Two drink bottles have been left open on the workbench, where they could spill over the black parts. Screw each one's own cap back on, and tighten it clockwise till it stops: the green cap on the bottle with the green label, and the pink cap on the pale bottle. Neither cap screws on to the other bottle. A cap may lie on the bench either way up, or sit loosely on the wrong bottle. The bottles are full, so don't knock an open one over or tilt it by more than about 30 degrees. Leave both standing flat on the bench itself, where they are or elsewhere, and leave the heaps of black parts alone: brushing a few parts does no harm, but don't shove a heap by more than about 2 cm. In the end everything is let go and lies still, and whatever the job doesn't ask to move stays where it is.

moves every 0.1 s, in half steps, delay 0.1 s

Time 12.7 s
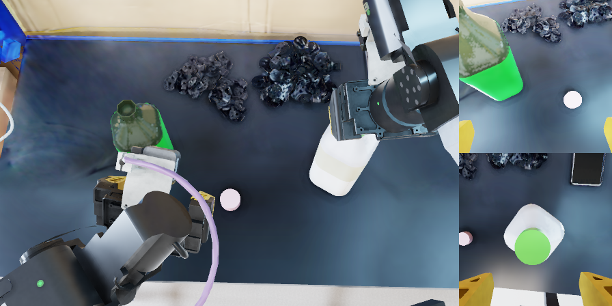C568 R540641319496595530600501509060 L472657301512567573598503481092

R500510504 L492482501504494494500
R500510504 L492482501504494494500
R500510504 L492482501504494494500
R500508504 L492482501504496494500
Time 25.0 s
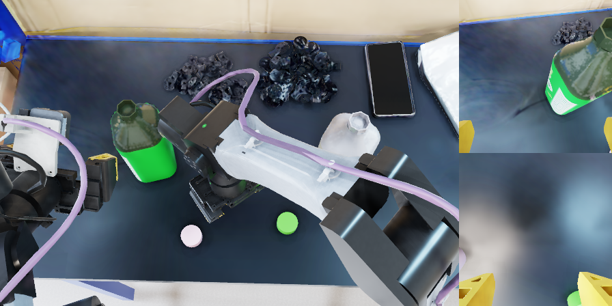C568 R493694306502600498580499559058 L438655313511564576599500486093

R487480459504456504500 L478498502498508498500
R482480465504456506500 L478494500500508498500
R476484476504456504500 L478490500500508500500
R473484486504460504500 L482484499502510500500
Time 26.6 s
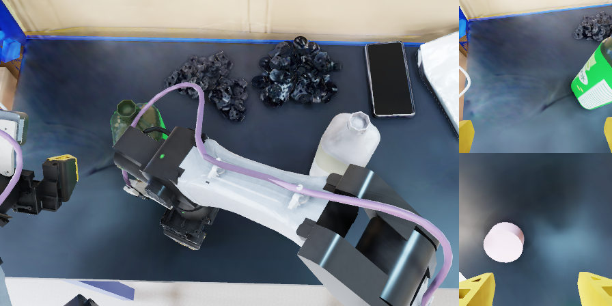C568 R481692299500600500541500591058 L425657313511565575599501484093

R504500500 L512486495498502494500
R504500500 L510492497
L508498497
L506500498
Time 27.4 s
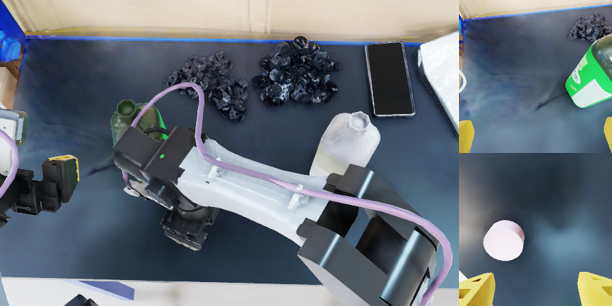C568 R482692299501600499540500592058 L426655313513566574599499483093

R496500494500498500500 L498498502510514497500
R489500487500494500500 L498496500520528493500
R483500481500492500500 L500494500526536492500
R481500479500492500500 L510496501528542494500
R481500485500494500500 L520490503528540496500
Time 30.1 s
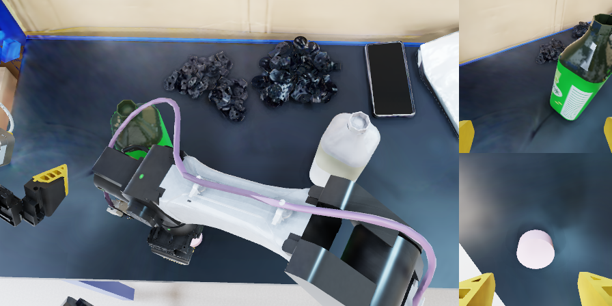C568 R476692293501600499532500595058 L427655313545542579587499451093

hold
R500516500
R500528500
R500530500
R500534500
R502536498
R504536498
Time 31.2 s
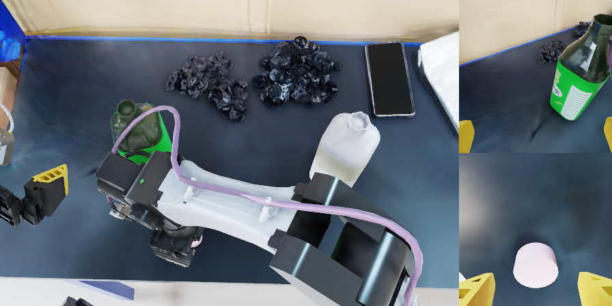C568 R476698293502600499533500595058 L427655313545542579587499451093

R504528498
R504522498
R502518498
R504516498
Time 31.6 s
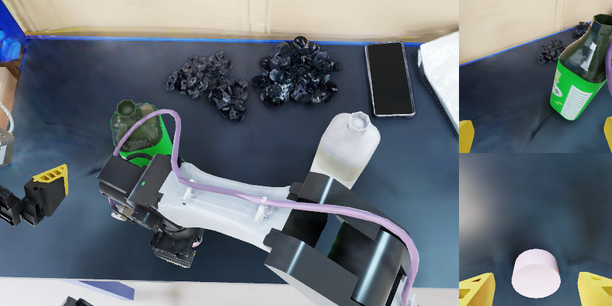C568 R476700293501600499533500595058 L427655313545542579587499451093

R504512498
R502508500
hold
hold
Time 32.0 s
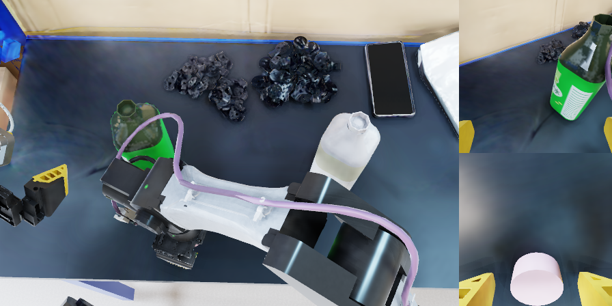C568 R476702293501600499533500595058 L427655313545542579587499451093

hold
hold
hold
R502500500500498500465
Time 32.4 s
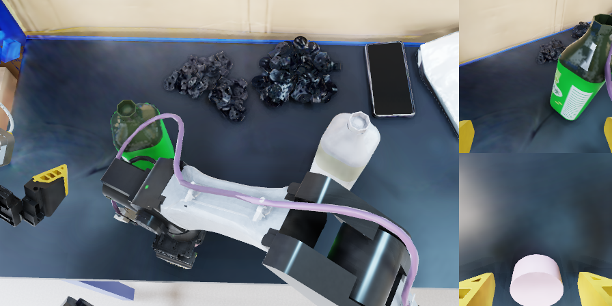C568 R476702293501600500533500595058 L427655313545542579587499451093

R502500500500498500465
R500500500500498500482
R500498500500498500489
R500498500500498500489
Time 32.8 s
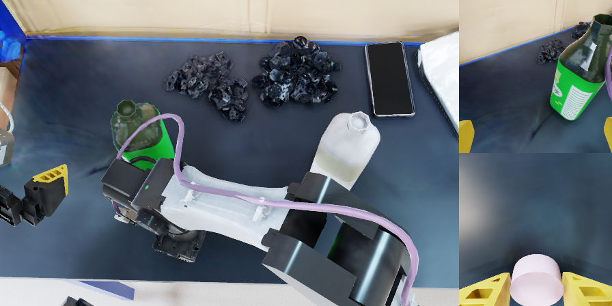C568 R476702293501600500533500595034 L427655313545542579587499451093

R500498500500500500489
R498484504502498502490
R497470508502496504490
R495452514505494510490
R494434523507492514490
R490414535511488521490
R487398543514486527490
R498394556516484531490
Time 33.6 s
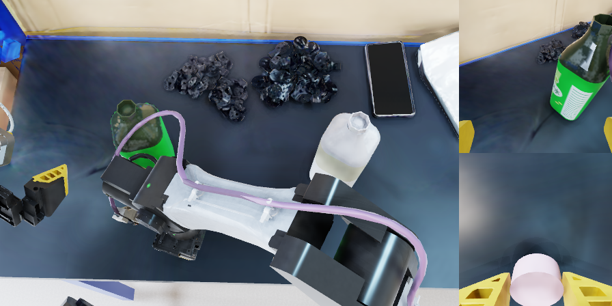C568 R476698294498600501529499596034 L427655313545542579587499451093

R508398564516482531490
R523408565514478529490
R532418560512476527490
R546428553510474523490 L526502494498502502500
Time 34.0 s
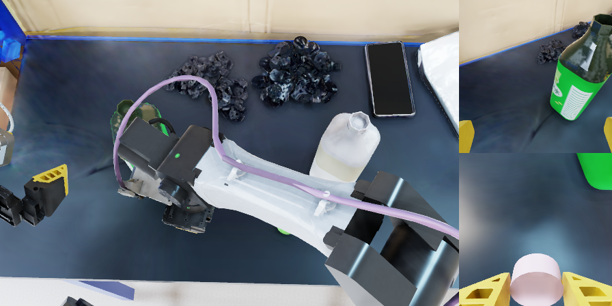C568 R480686305486599507522496597034 L427655313545542579587499451093

R549432549510472521490 L553504488
R532444532509478517490 L547502491
R530444524509480513490 L556502492496504502500
R531444518507480510490 L556506494
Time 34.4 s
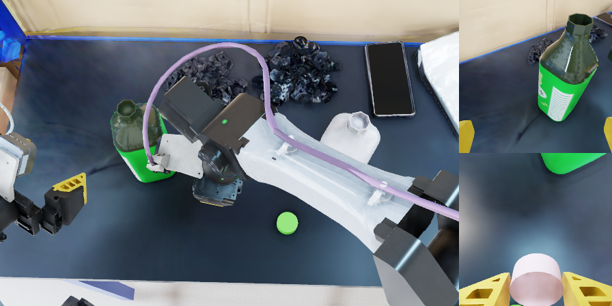C568 R488681312480598510515493599034 L435654310546543578586500449093

R539442517504482506490 L570512491494502500500
R546434521504486504490 L573510489496502500500
R544426521506486504490 L570508493
R536416524508484505490 L568512495496498498500
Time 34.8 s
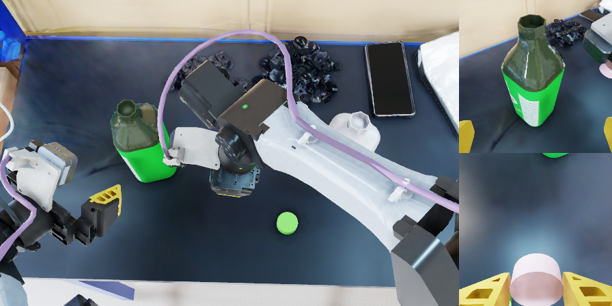C568 R494679315482598508510494599034 L448657307550544575583500444093

R536408524511486507490 L566512499496496498500
R538408521512486505490 L562508504500494498500
R539408519510486503490 L559508510500490496500
R539408515510486501490 L558506520506486496500
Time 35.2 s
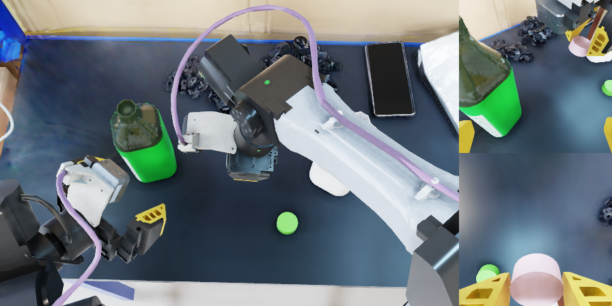C568 R499672318483598509504491600034 L464661302557546568577498436093

R541408515512488499490 L556500530510484493500
R545412511512488497490 L557494538514480493500
R551414509512490497490 L556484552519476491500
R557412510514490495490 L558478560523474488500
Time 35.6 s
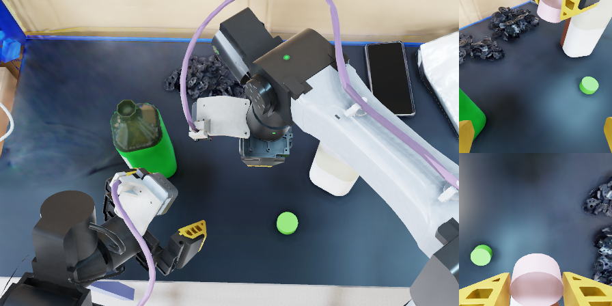C568 R504664321484598510499490599034 L478667299562548562572496431093

R559412508514490495490 L561478568523472486500
R561414506514490495490 L565474570527470484500
R562418502514490495490 L573464571531472480500
R564420500514490495490 L577456569534472476500
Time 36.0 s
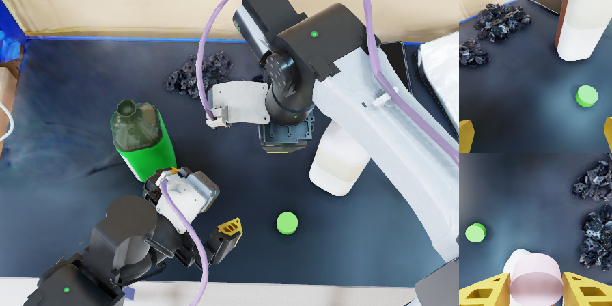C568 R511656323487598512495487599034 L489674302560550563573498432093

R568424497514490493490 L581450565536472471500
R570428497516490495490 L584448556538474469500
R574434493514490495490 L588446550538474467500
R574438491514490495490 L589446540538474463500
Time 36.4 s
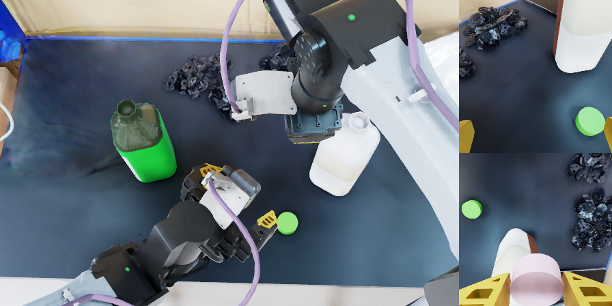C568 R520651324490599514491485599034 L502680306556548568576503435093

R572440491514488495490 L590444532537474459500
R564442492514488495490 L588436530537476457500
R550448493514490495490 L572422531535478455500
R544450493514492497490 L562422528531478456500
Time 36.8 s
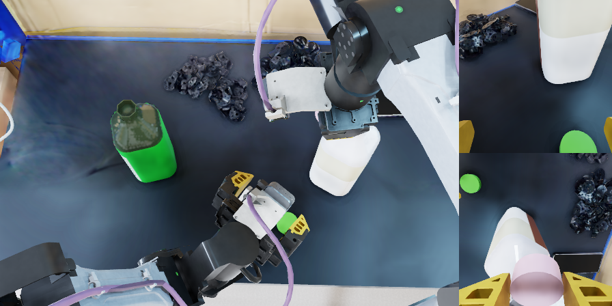C568 R529647324492599515488484598034 L513686306555541573578508438093

R539454491512492497490 L554432520527480460500
R539454491512494499490 L551448512522484466500
R537456491512496499490 L543456509518484469500
R531456490512496499490 L535456510516486471500
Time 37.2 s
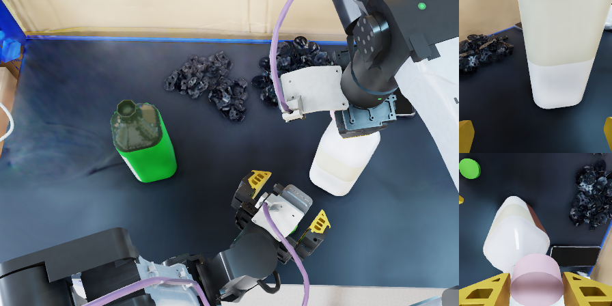C568 R534646325494599516484483597034 L521684307555529578581507441093

R527458490512496499490 L533458508516486473500
R525458490512496499490 L529462508514488475500
R526460492512498499490 L530466506512488477500
R528460492512498499490 L528468506512490477500
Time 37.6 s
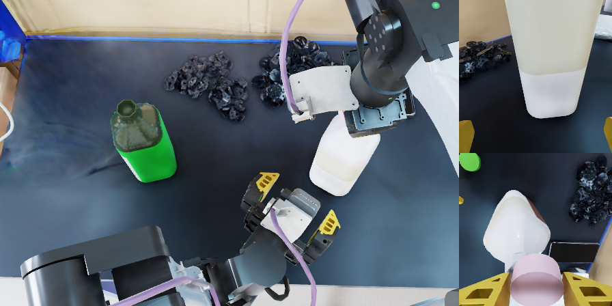C568 R536645324494598516483483597034 L523684307554525580582506443093

R525460490512498499490 L526470504511490479500
R521460490510498501490 L520472505511490481500
R515462489510498501490 L516470505509490481500
R513462491510500501490 L513470507509492483500
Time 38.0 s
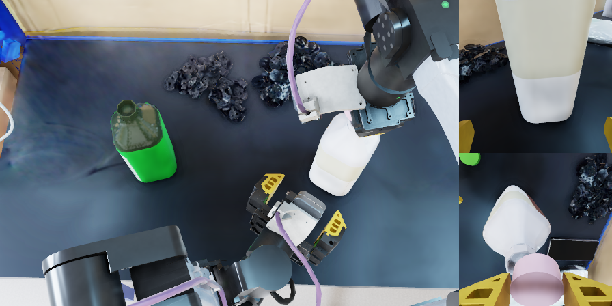C568 R538645324495598517482483597034 L525684307554522581582505444093

R511462491510500501490 L513470507507492483500
R511462491510500501490 L513472507507492483500
R509468491510500501490 L513474507507492485500
R508480493506500502490 L510476503505494486500
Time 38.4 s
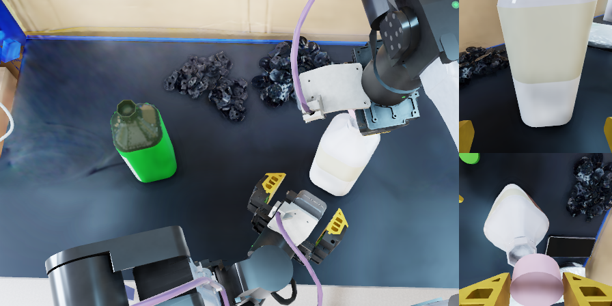C568 R539641324494598520482479596034 L526682307553519582584504445093

R504494498 L504482502503496490500
L502488502503498492500
R498504504 L502494502
R498504504
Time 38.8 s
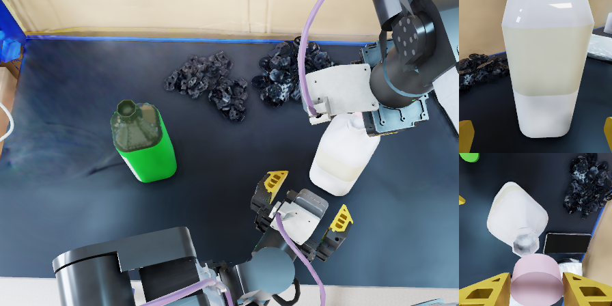C568 R539639323494597522482478596034 L527680308552515584585501447093

R498504504
R498504504
R498504504
R498504504
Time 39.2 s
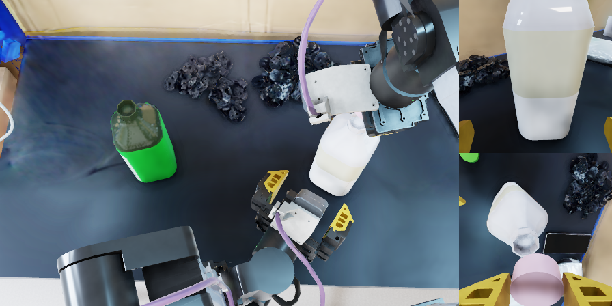C568 R539639323494597522482478596034 L527680308552514584585501447093

R498504504
R498504504
R498504502
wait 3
R500508498496516500490 L515506513
R500514496490532503490 L532510530498500502500
